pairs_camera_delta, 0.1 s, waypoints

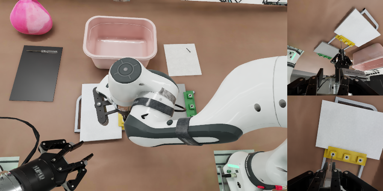R -72 73 744, -9 38 92, -26 -90 34, 10. L -162 149 509, 49 -18 85, -65 -73 22, 38. Camera 859, 10 -37 -92

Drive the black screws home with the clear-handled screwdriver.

R: position x=-3 y=+1 z=+6 rotation rx=+0.2 ry=+0.2 rz=+0.2 grip=-10 | L: position x=+0 y=+1 z=+0 rotation rx=+0.1 ry=+0.0 rz=+0.2
